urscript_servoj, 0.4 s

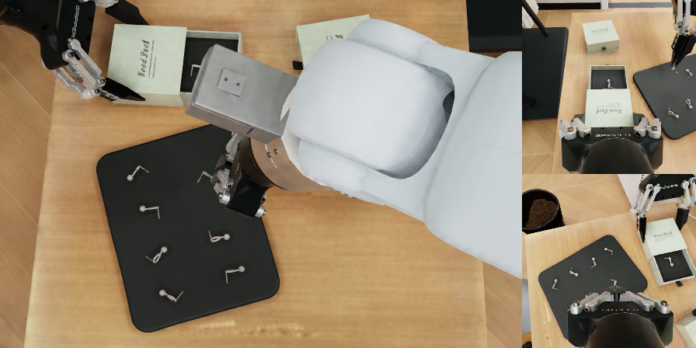R joints 59 77 -105 95 105 -29 -19, 483 80 521, 10 41 -91, 97 -23 0, 5. L joints -30 -51 79 -55 -49 4 73, 614 172 491, -1 -57 -82, -100 2 0, 78. Camera 303 2 1160, 28 6 -96, 6 -100 -4
servoj([1.0232, 1.3418, -1.8363, 1.6534, 1.8297, -0.5041, -0.3273]) # right
rq_move(244) # right
servoj([-0.5166, -0.8929, 1.3816, -0.9562, -0.8613, 0.0702, 1.2673]) # left
rq_move(59) # left

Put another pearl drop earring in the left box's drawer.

servoj([0.9829, 1.3786, -1.8474, 1.4817, 1.7201, -0.4592, -0.5074]) # right
rq_move(255) # right
rq_move(76) # left
